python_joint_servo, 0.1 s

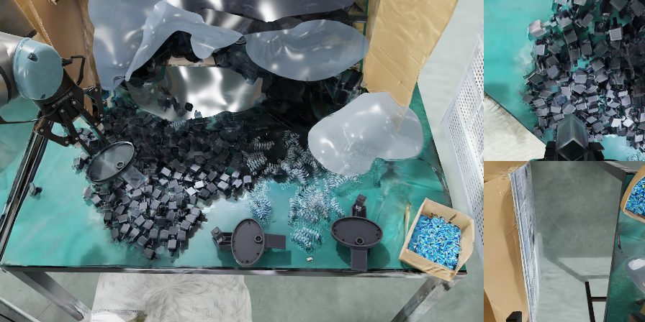R joints 44 -127 111 -96 -71 -41, 372 -542 411, 47 -1 -88, 2 100 0, 88. L joints 71 -80 100 -100 -116 111, 479 329 199, -29 -37 -89, 79 -61 0, 31. Camera -1 -4 842, 56 7 -82, 4 -100 -5
right.servo_j([0.775, -2.211, 1.940, -1.668, -1.243, -0.710])
right.gripper.move(0.088)
left.servo_j([1.238, -1.394, 1.740, -1.741, -2.027, 1.946])
left.gripper.move(0.031)

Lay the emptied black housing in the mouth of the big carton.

left.servo_j([1.227, -1.379, 1.734, -1.768, -2.005, 1.871])
left.gripper.move(0.000)
